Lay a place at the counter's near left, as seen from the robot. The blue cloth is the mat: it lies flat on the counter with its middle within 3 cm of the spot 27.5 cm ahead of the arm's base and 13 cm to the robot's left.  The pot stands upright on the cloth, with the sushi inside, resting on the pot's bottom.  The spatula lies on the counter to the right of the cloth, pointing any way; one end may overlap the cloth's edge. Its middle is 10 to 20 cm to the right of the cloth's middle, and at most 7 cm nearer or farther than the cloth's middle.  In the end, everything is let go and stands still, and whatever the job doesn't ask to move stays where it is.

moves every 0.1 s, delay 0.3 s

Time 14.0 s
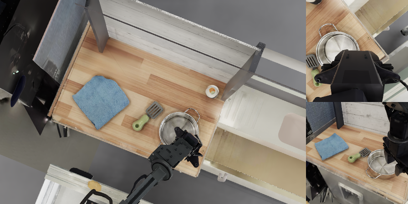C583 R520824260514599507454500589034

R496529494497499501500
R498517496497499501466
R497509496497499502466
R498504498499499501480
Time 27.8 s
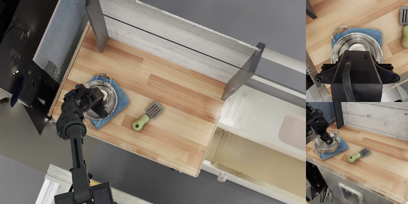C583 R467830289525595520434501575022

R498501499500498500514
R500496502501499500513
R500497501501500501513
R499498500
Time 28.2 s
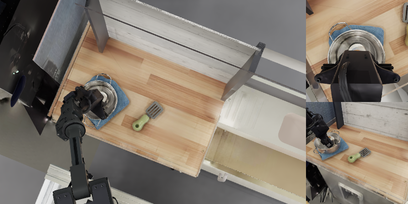C583 R466833289526595520434502575023

R498499500
hold
hold
hold
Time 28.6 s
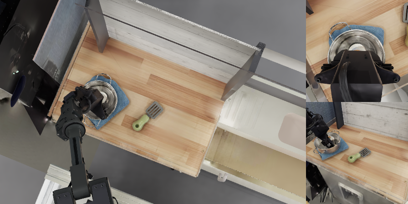C583 R466833289526595520433502574037

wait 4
R500485500
R500471499
R503456492501500500518
R505449484502500500518
R507459476503501500510
R508474473
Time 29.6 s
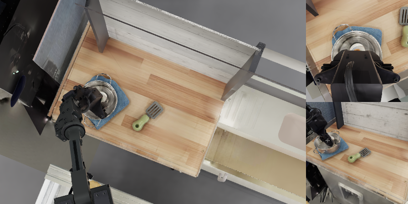C583 R466827288525595520432502573041

R507484473
R505488478
R504491481
R503494484499500501500
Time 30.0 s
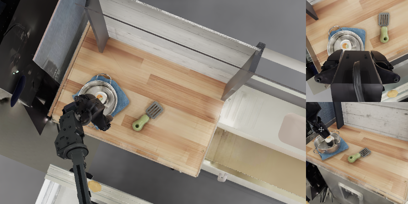C583 R469813280525594522433500574055

R502496486
R502497488
R502498490498500500500
R502498491
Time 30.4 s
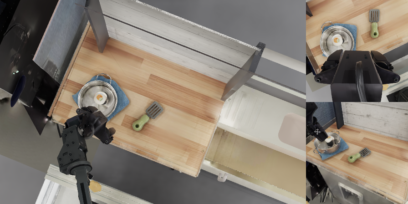C583 R470810273524595522432499574055

R502499492
R501499498500501499500
R501498503501501499500
R501499503
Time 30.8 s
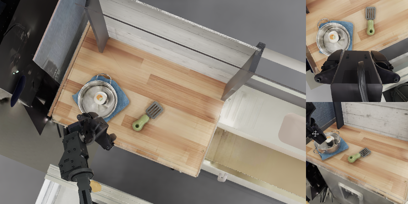C583 R471809270523595522432500573055

R501500502
hold
hold
hold
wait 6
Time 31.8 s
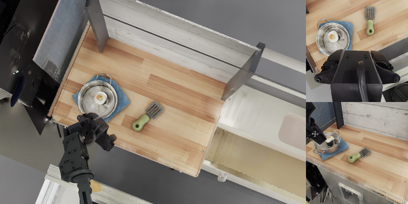C583 R471808270523595522432500573055

hold
hold
hold
hold
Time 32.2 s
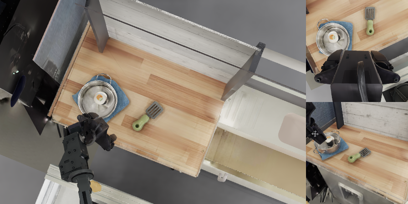C583 R471808270523595522432500574055

done
